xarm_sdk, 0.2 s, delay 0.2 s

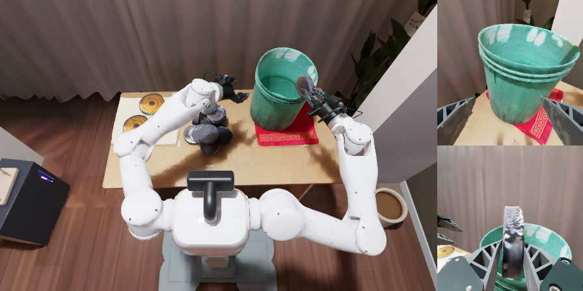R 473 -369 442, 89 45 -5, 45 -89 1, 20. L 560 -117 358, 55 -68 -49, -78 -62 -1, 80. Camera -191 -34 1238, 47 1 -88, 0 -100 -2
right.set_servo_cartesian([472.9, -369.2, 441.7, 165.1, -87.2, 41.7])
right.set_gripper_position(214)
left.set_servo_cartesian([560.1, -116.6, 358.4, -178.8, -60.8, -52.5])
left.set_gripper_position(842)

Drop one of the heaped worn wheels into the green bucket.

right.set_servo_cartesian([490.9, -364.5, 446.5, 160.5, -87.6, 44.8])
right.set_gripper_position(0)
left.set_servo_cartesian([545.0, -64.5, 330.0, -178.6, -53.9, -52.3])
left.set_gripper_position(849)
